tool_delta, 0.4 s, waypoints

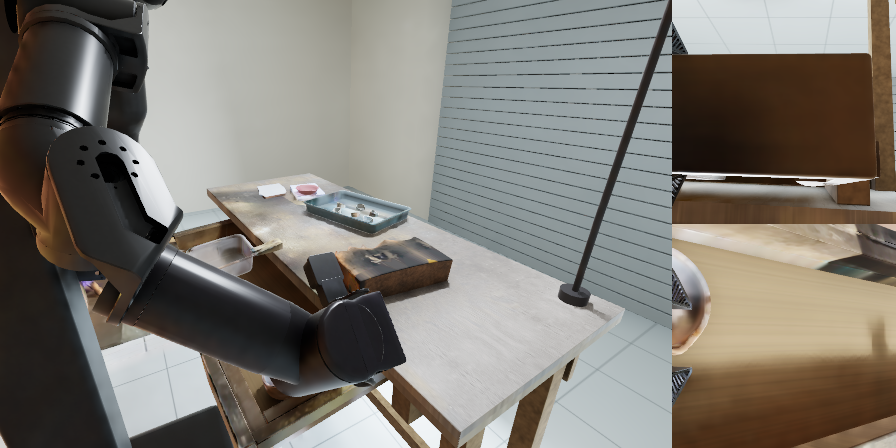R -66 464 492, -44 72 54, 84 11 53, 39. L -479 496 924, 83 20 53, 17 -98 11, 73. Camera 390, 0 38 93, 100 0 0

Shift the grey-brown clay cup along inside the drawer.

R496500511500500500499 L500497496501500500459
